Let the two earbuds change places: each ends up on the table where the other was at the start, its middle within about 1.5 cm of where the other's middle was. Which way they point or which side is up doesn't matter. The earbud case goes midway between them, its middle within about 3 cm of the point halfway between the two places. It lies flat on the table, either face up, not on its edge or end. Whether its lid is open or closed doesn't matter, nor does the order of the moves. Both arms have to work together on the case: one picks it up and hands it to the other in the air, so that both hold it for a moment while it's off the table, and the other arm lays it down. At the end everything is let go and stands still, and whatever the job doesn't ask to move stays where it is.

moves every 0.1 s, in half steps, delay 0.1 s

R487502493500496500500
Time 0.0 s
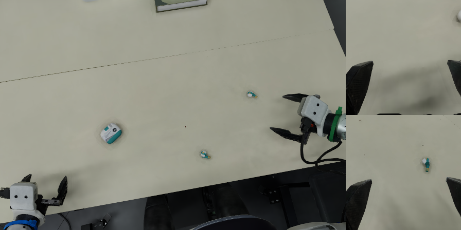C575 R564672302428560535542498591082e592642234 L415673260496556583599510498081e448644187

R475504484498494500500
R451506471496488501500
R434510462494484501500
R445506470496486501500
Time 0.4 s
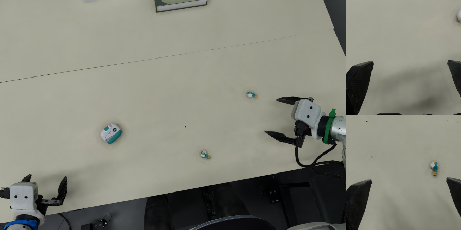C575 R557673299426561530537499593082e591643233 L415673260496556583599510498081e448644187

R443508468496486501494
R438510462495486503494
R427512456493484503500
R426512456494484501488
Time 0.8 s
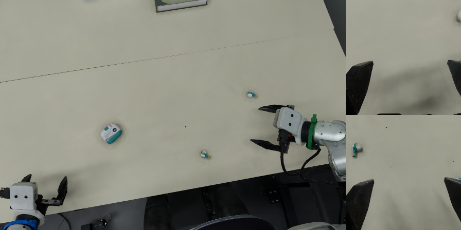C575 R547674293423561522529502596077e591644233 L415673260496556583599510498081e448644187

R424514455494484501488
R427514456496484501494
R433516457496486501487
R441514461496490499488
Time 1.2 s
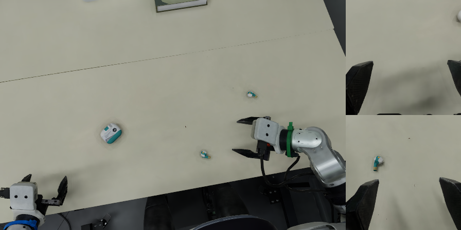C575 R534676287421560513520504598060e589646234 L415673260496556583599510498081e448644187

R448512467496492499494
R465510474496494499500
R472510480498494500492
R473510482498496500492
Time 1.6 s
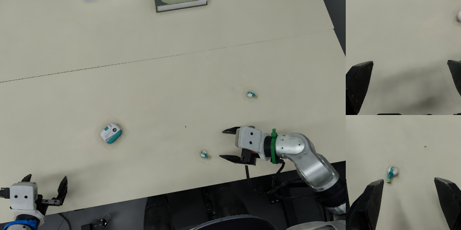C575 R527677283421561510517505598051e587648235 L415673260496556583599510498081e448644187

R473508482
R477506483
R481506486
R486504489
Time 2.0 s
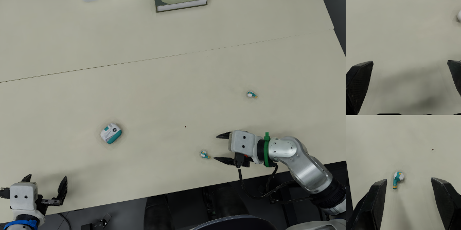C575 R523678281421561509516506599047e586649236 L415673260496556583599510498081e448644187

R486504489500496500500
R484504488
R481504486
R486504489
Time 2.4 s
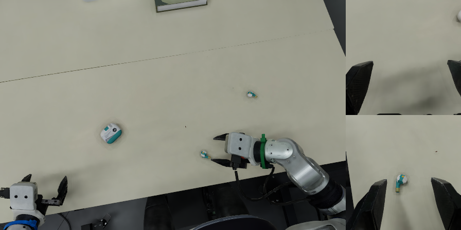C575 R522679280421561509515506599047e585650236 L415673260496556583599510498081e448644187

R491502492
R495500495
R495500495
R495500495
R493500494
R495500495
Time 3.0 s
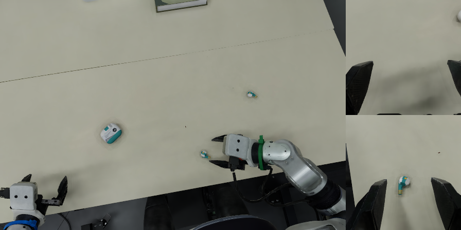C575 R521679279421561508515506599047e585650236 L415673260496556583599510498081e448644187

hold
hold
hold
R494514499
R488528499
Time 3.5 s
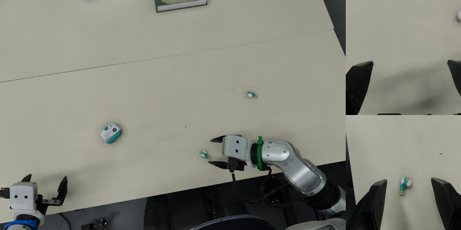C575 R520680278421561508514506599047e584651236 L415673260496556583599510498081e448644187

R484542501
R484548501
R488546499
R492540498
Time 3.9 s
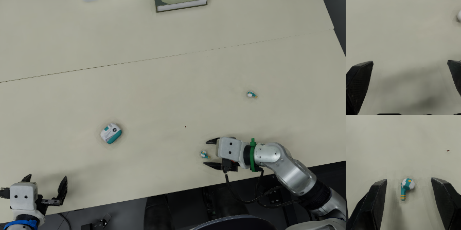C575 R517687278421561508515506599047e582653235 L415673260496556583599510498081e448644187

R496528499
R498520500
R500512498
R500508498
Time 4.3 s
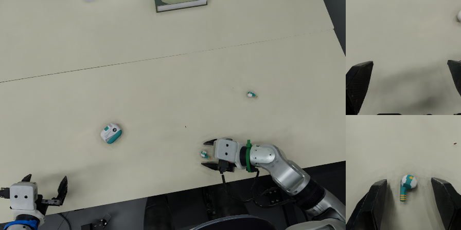C575 R517691279421561508514506599047e581654235 L415673260496556583599510498081e448644187

R498504498
hold
hold
hold
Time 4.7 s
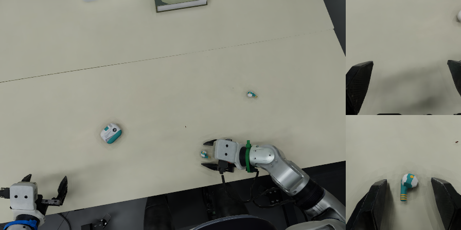C575 R517691278421561508514505599047e581654234 L415673260496556583599510498081e448644187

R500502500500500502460
R500502500498500500460
R502502500498500500469
R502502500498500500484
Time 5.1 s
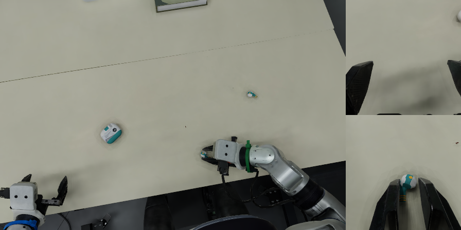C575 R517691279421561508514505599018e581655234 L415673260496556583599510498081e448644187

R502502500500500500484
R502502500500500500484
R502486500
R502470500
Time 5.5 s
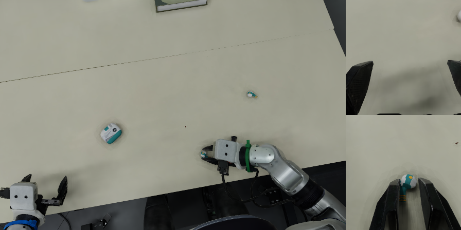C575 R517691279421561508514506599018e581654235 L415673260496556583599510498081e448644187

R500458500
R496454501
R498468502
R498482502
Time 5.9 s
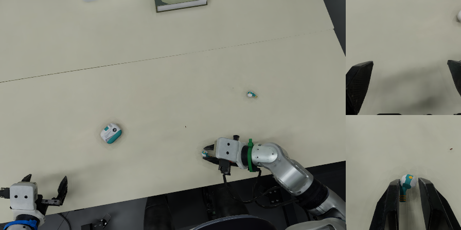C575 R517686278421561508515506599018e582653235 L415673260496556583599510498081e448644187

R498490502
R498492502
R497492504
R499492504
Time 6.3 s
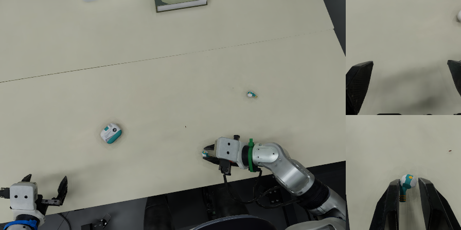C575 R517685278421561508515506599018e582653236 L415673260496556583599510498081e448644187

R500494502
R498496502
hold
hold
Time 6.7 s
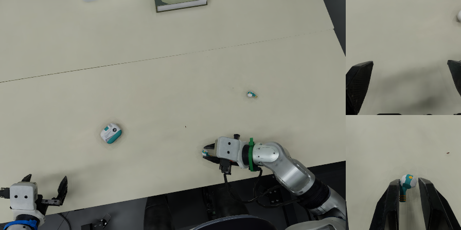C575 R517685279421561508514506599018e582653236 L415673260496556583599510498081e448644187

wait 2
R508492510
R518484522
R536482542
R547486557
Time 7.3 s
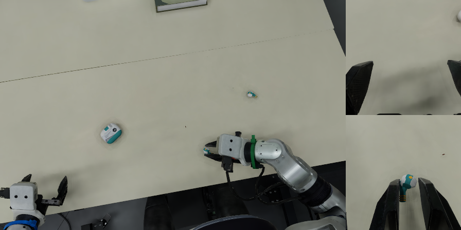C575 R519682282421561507513505599018e583652238 L415673260496556583599510498081e448644187

R544488554
R547494557
R550498562
R549502559
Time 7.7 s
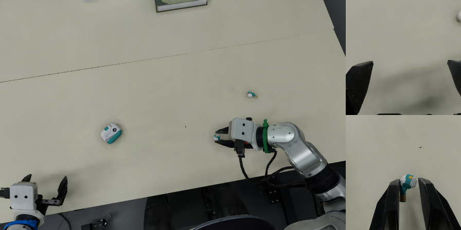C575 R527681291421561507513506599018e584650242 L415673260496556583599510498081e448644187

R543512550
R536522542
R533524538
R520518523
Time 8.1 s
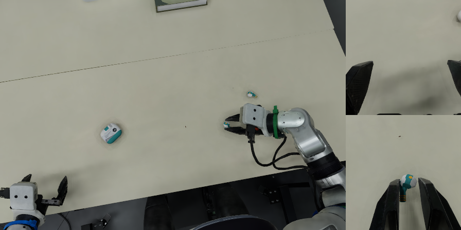C575 R533684299420560507514506599018e583649245 L415673260496556583599510498081e448644187

R512520511
R505522505
R503522505
R503520505
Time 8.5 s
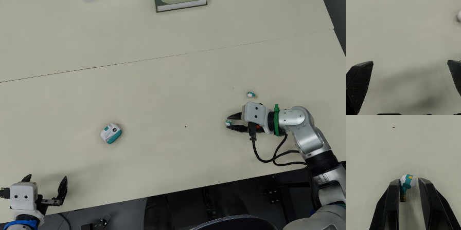C575 R534688299420560507514506599018e582650246 L415673260496556583599510498081e448644187

R503516505
R503516505
R503516505
R503514505
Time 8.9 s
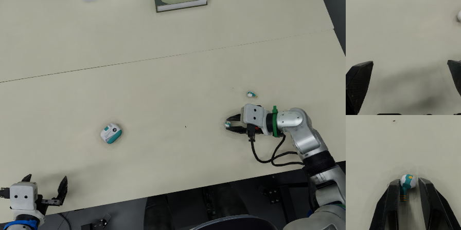C575 R534690299420560507513507599018e581651246 L415673260496556583599510498081e448644187

R503508505
R503502505
R501500504
R501500504
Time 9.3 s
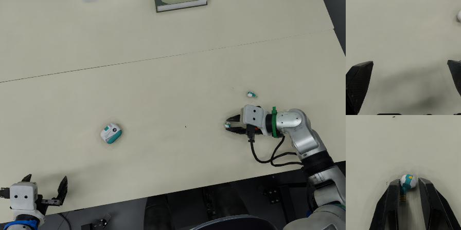C575 R534691299421560507513506599018e580651246 L415673260496556583599510498081e448644187

R501500504
R501500504
hold
hold
hold
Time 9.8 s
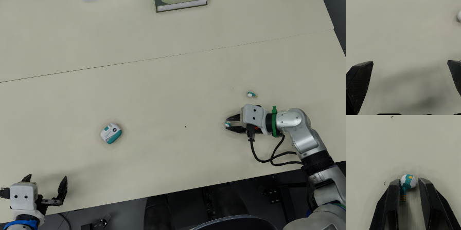C575 R534691300421560507514506599018e580651246 L415673260496556583599510498081e448644187

hold
R500500500500500500524
R500500500500500500524
R502484502500500500518
R504468503
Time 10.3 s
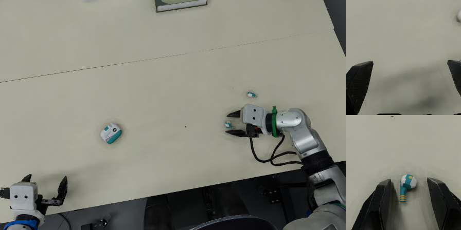C575 R534691300421561507514506599040e581650246 L415673260496556583599510498081e448644187

R519444518498506498500
R534428532499514496500
R547446547497526493500
R554468552496536489500
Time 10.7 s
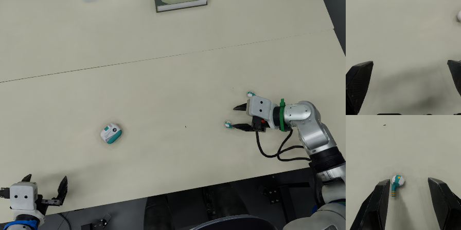C575 R539682304424564512521506598040e583647248 L415673260496556583599510498081e448644187

R539486539497528493500
R543496538498526491505
R541498537497524493505
R543500538498524491500
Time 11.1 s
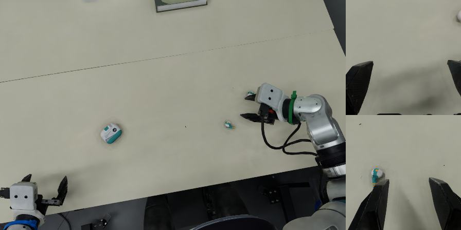C575 R547681310430568522536507593044e584645249 L415673260496556583599510498081e448644187

R540504533499518494500
R535506528499514494500
R532506525501510496500
R523504519501506496500
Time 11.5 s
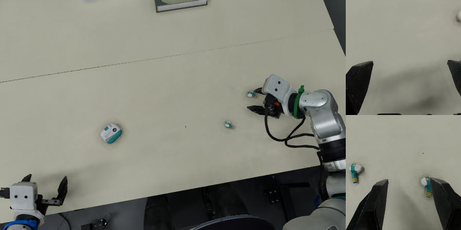C575 R552682315434570528545507589044e584644251 L415673260496556583599510498081e448644187

R519504514501504496500
R512502509
R512504509
R512504511
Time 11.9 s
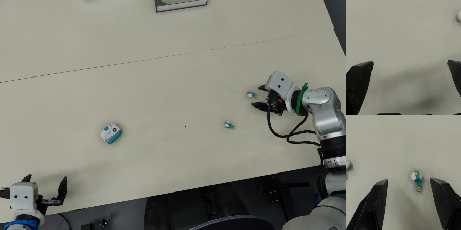C575 R555683317436571529547507588044e583643253 L415673260496556583599510498081e448644187

R514506513500502498500
R511504508
R507502504
hold
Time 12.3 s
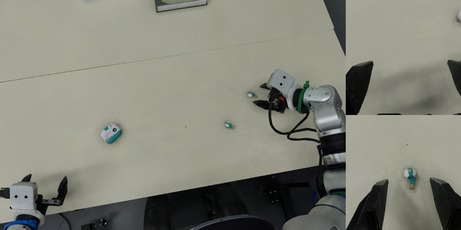C575 R557684318437572529548507587044e582643254 L415673260496556583599510498081e448644187

hold
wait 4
R494504507
R487512512
R483524513
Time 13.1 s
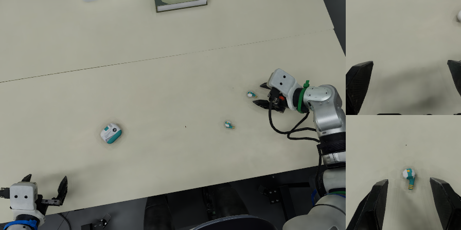C575 R556684319436571529548506588044e581644255 L415673260496556583599510498081e448644187

R483534511
R491534506
R495530503
R498522500
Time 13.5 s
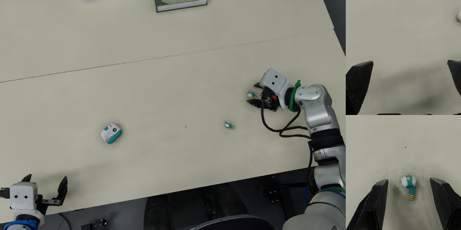C575 R554690320437572529548506588044e578645256 L415673260496556583599510498081e448644187

R498514500
R498510500
R498506500
R496506499
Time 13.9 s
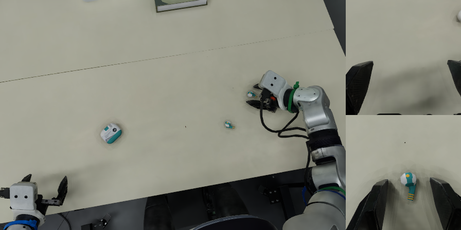C575 R554691321437571530548506588044e578646257 L415673260496556583599510498081e448644187

R496506497
R496506497
R496506497
R496506497500500500460
R498506498498500500460
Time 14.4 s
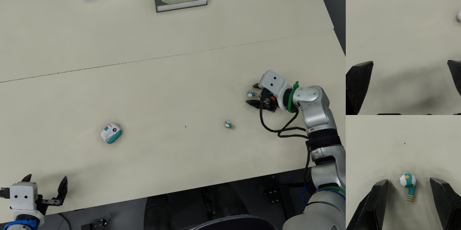C575 R553691321436571530547506588029e577646257 L415673260496556583599510498081e448644187

R500506498498502500471
R503506496498500500484
R503506496498500500484
R503506496498500500484
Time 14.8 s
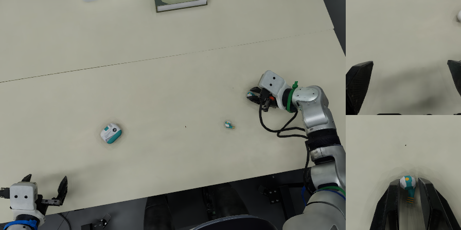C575 R553691321436571530547505588017e578646257 L415673260496556583599510498081e448644187

R503490496
R503474496
R500462498
R497452504
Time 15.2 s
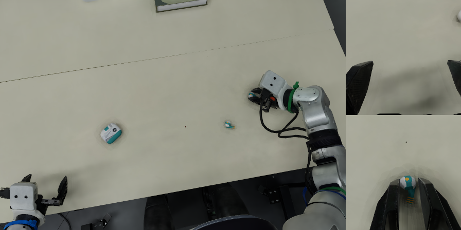C575 R554690320438573529548507588017e578645256 L415673260496556583599510498081e448644187

R497462505
R497476505
R497484505
R499484506
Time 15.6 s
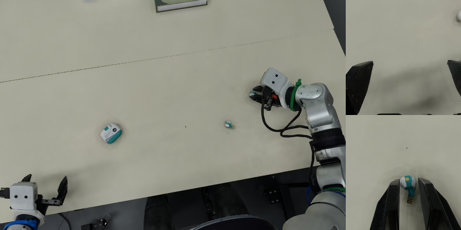C575 R554687320438573528548507588017e579644256 L415673260496556583599510498081e448644187

R499486506
R499484506
R499488504
R497492504
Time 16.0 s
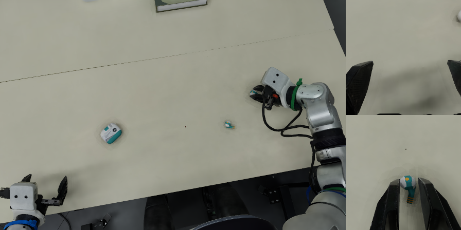C575 R554686320437572529548507588017e580644256 L415673260496556583599510498081e448644187

R500494502
hold
hold
hold
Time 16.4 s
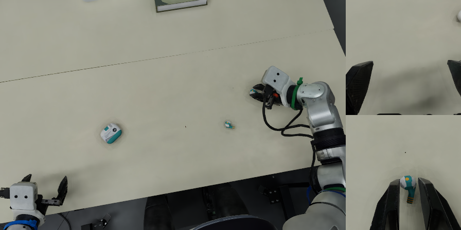C575 R553685321436571529547506588017e580644256 L415673260496556583599510498081e448644187

hold
R492496490
R482492478
R465488460500496500490
R454484447500494500490
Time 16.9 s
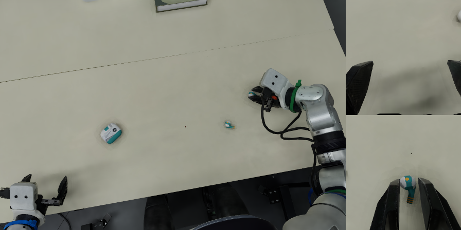C575 R551684317436572528546507588017e581645254 L415673260496556583599510498081e448644187

R464486460502494500490
R462488457502492500490
R457492450500490500490
R450492438500488500490
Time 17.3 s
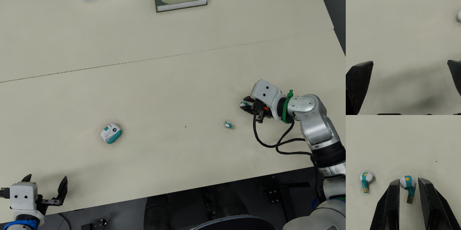C575 R543682308435572525541506591017e583646249 L415673260496556583599510498081e448644187

R448494438500486500490
R446496436500484502490
R445500433500484500490
R443504429498484500490
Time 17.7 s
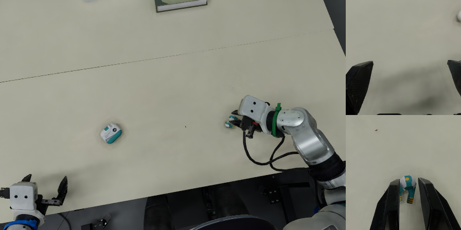C575 R534680298433571520533505594017e584648246 L415673260496556583599510498081e448644187

R443506429498482500490
R449508434496484499490
R449512432496484499490
R452514435496484499490
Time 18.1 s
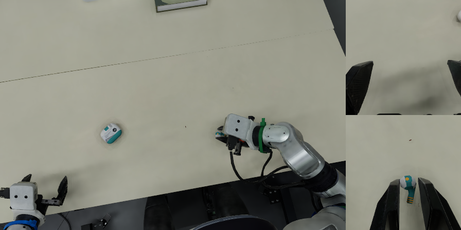C575 R524680288431571513523505597017e582650244 L415673260496556583599510498081e448644187

R460514447498486500490
R472524457498490498490
R476530466498492500490
R480532469498494500490
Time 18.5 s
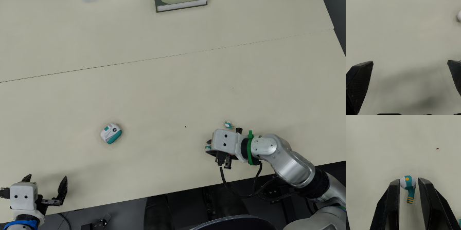C575 R518683280430571507516506598017e581652244 L415673260496556583599510498081e448644187

R486522481
R492522488
R495524493
R495526493
